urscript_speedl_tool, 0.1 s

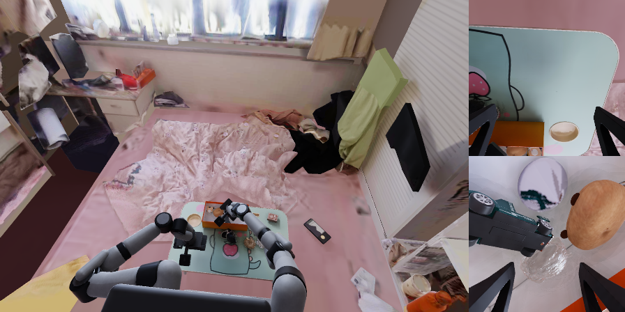R -10 1159 713, -12 91 39, -72 -35 59, 58. L -173 1034 452, -1 100 3, -100 -1 7, 89. Camera 1197, 1 71 71, 100 -2 0

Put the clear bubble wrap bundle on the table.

speedl(in_tool([0.001, -0.014, 0.029, 0.00, 0.00, 0.00]), a=5) # right
rq_move(90) # right
speedl(in_tool([0.000, 0.000, 0.000, 0.00, 0.00, 0.00]), a=5) # left
rq_move(3) # left
